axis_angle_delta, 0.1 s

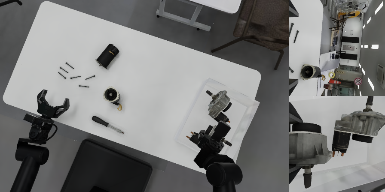R 462 -412 83, 33 -26 -91, -22 -96 20, 75. L 406 320 108, 100 0 -3, 1 -100 9, 107. Camera 430 -98 1156, 9 4 -99, 36 -93 0

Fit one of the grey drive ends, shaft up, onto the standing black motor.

right position: 0.8 1.3 5.6; rotation: -0.58 -0.44 0.69 7.8; gripper: 3.4
left position: -0.1 -0.3 -0.2; rotation: 0.48 0.31 -0.82 1.2
